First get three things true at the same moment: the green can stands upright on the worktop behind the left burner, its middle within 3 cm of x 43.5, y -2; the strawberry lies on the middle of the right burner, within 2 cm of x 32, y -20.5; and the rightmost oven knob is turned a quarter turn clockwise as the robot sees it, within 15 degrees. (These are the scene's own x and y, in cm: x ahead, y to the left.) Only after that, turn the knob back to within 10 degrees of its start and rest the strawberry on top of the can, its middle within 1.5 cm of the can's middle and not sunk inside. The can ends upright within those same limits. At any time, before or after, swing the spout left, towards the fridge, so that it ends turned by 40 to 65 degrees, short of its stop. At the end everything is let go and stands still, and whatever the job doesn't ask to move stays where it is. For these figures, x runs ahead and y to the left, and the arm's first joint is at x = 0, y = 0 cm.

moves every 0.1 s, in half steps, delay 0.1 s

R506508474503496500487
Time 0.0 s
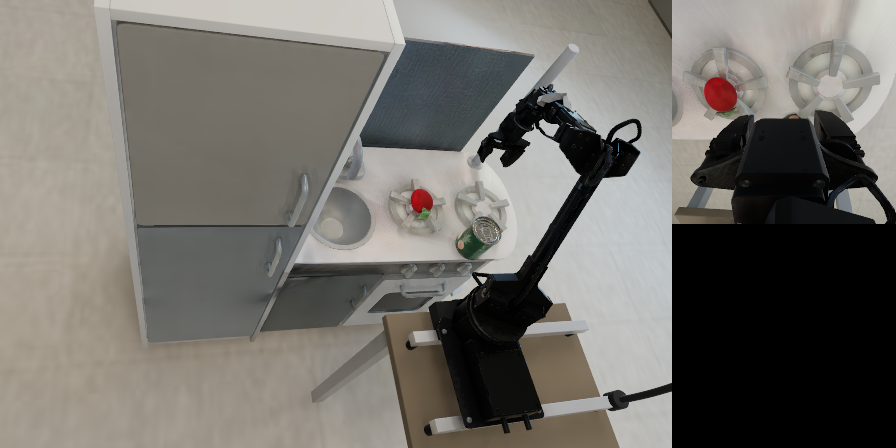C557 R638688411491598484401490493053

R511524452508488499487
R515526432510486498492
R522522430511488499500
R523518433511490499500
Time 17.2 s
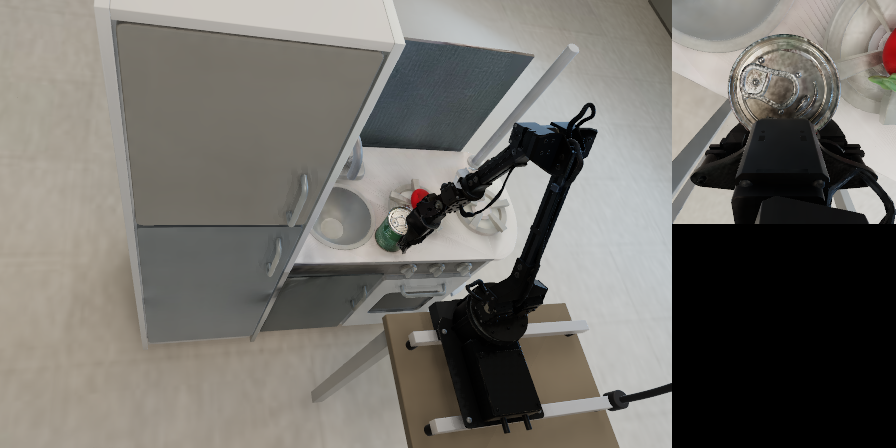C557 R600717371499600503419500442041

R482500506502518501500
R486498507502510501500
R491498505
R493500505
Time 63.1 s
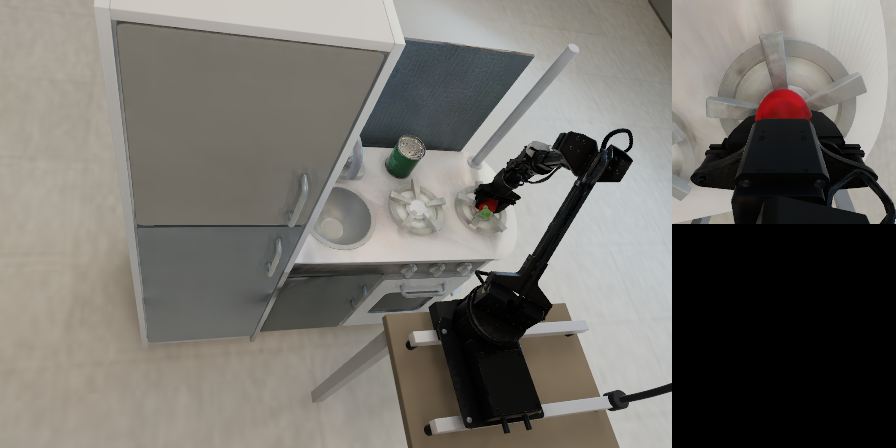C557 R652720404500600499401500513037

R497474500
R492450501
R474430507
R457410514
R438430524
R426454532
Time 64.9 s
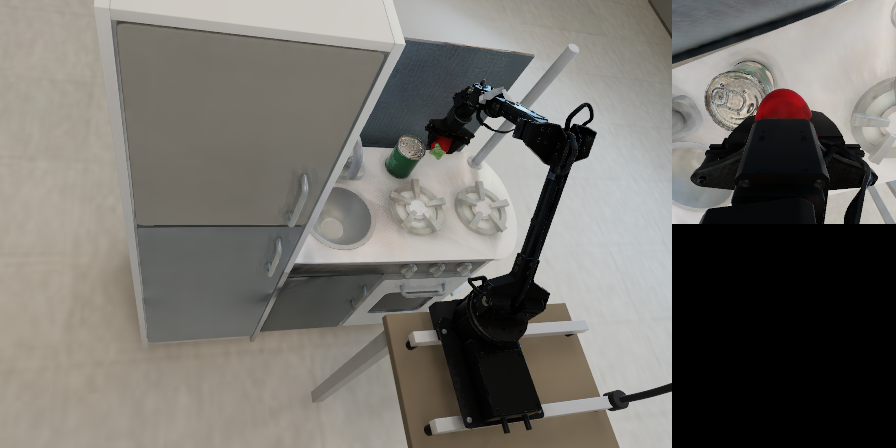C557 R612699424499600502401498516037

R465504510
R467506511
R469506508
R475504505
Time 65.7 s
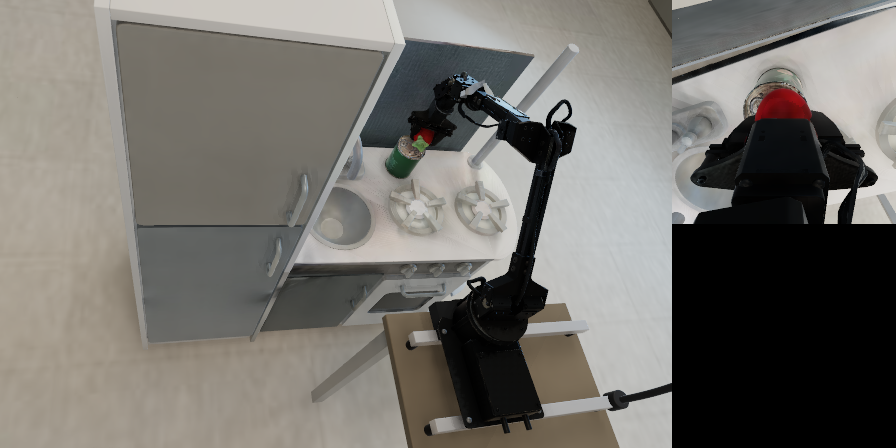C557 R604700428498600502401498516037

R485504503
R490502499
R493502499
R497500497
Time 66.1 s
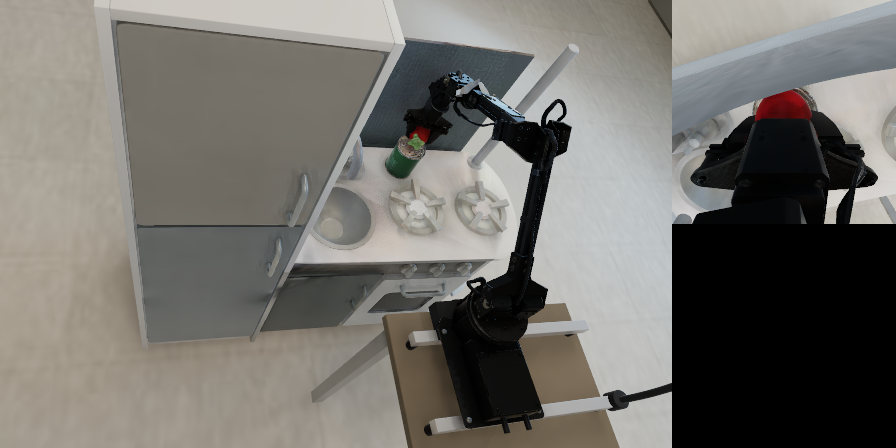C557 R603700428498600501401498515037

hold
R497500497
R497500497
hold
hold
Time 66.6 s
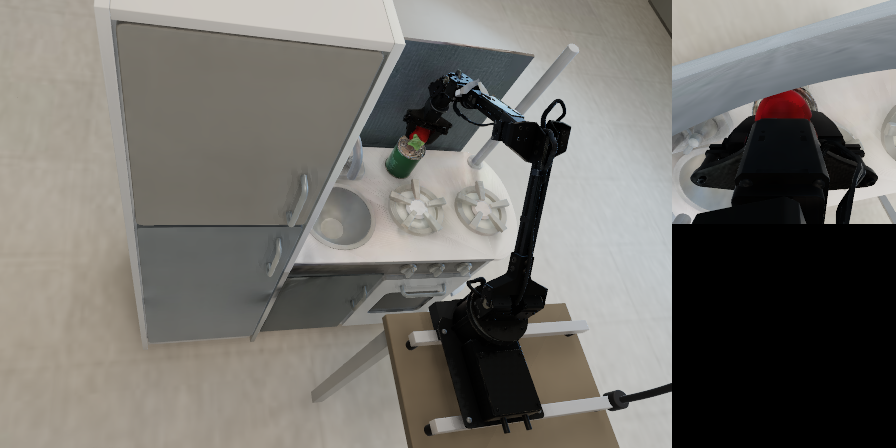C557 R602700428499600501401499515037

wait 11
R500508497
R503512497
R505516494
R504520493
R505520491
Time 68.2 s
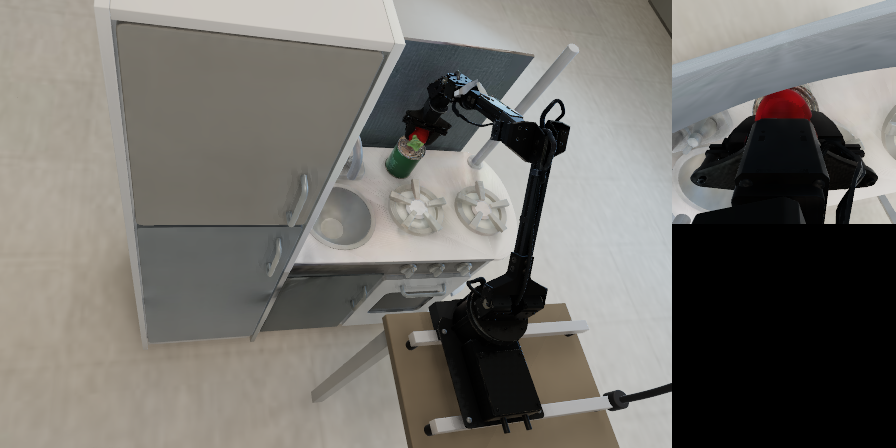C557 R602701428499600501401499515037

R506522490
R505516491
R505510494500500500516
R505508494500500500516
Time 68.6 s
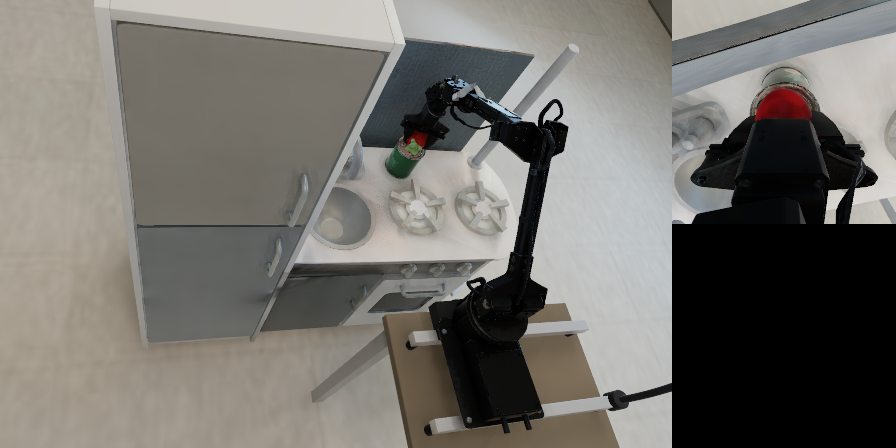C557 R602703427499600501401499515045

R505506494498500499514
R505504497
R504504495
R504504495
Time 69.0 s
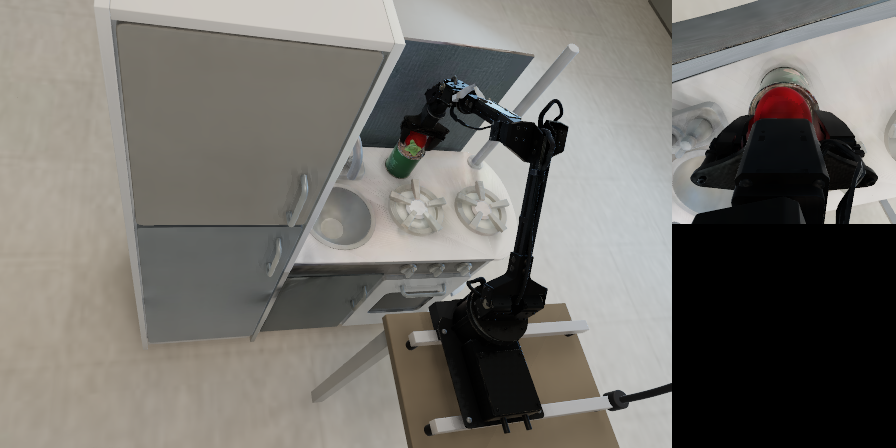C557 R602704427500600500401500515052

hold
hold
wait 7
R497470497
R495442496
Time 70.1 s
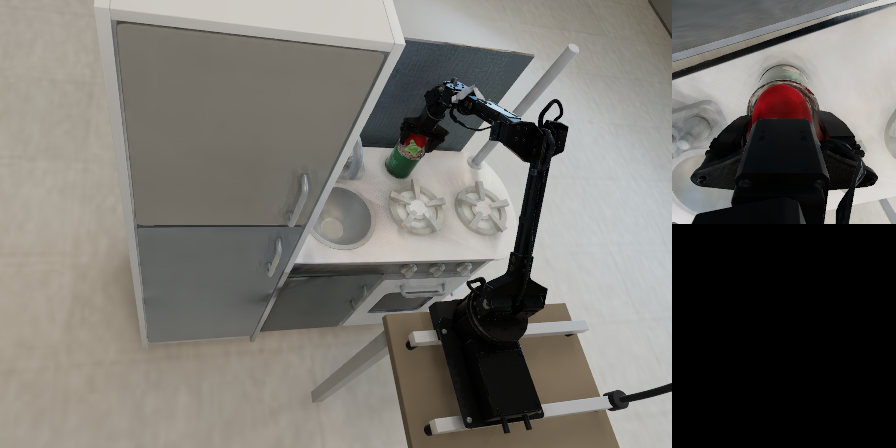C557 R603704426500600500401500514052

R480440478502500507500
R464442462504500511500
R461456457504498511500
R451474456505496512500
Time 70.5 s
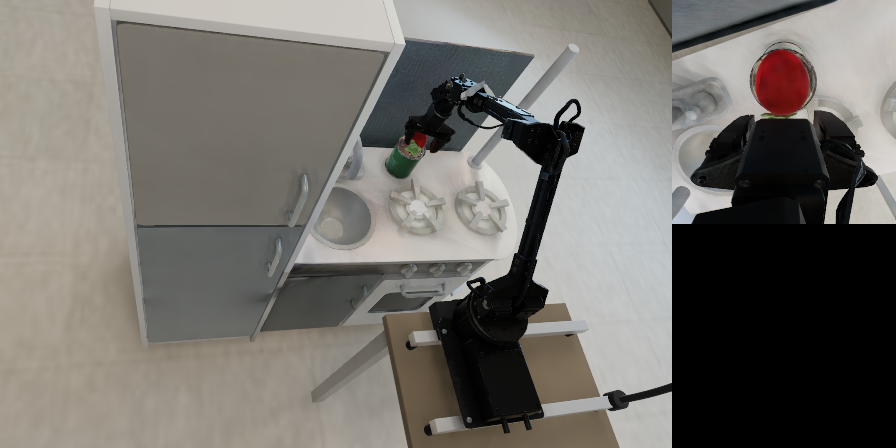C557 R600696419497600498401497514052

R447490448504498517500
R444500440503496518500
R461496465502496510500
R459500468502496510500
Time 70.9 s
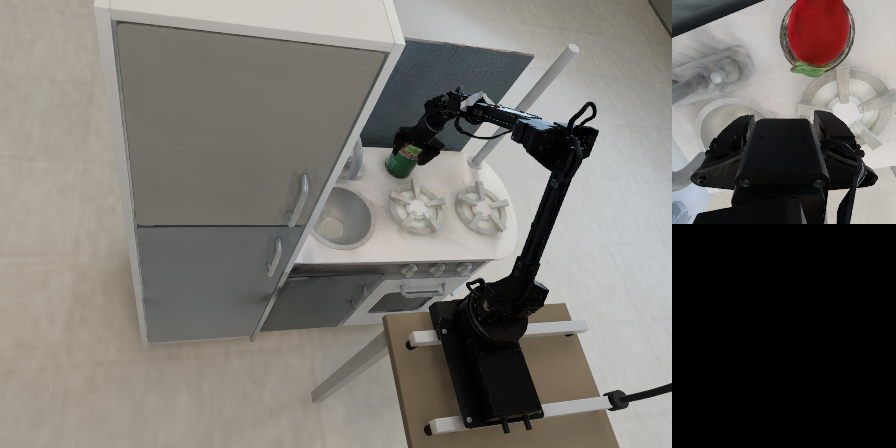C557 R592696409488599499402488514052

R448510459503498515500
R446514449501496517500
R443514452503494515500
R438514456504496514500
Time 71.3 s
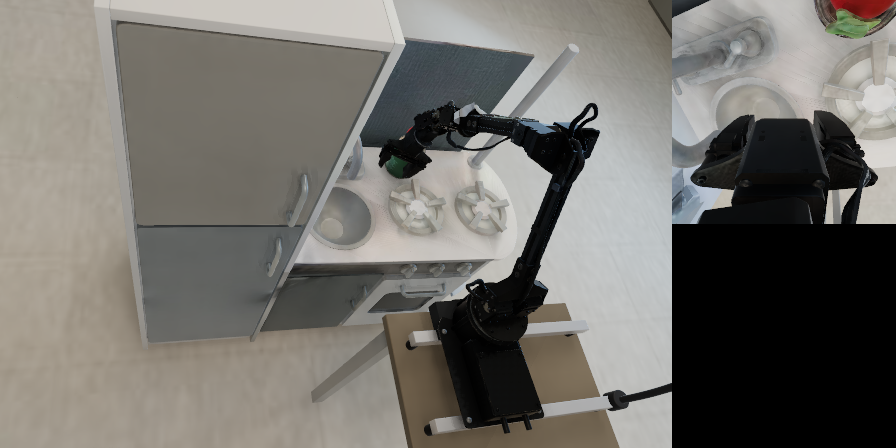C557 R584700402478598502403478514052

R434508463501504508500
R431500471500512503500
R426496482502520501500
R426498485502522501500
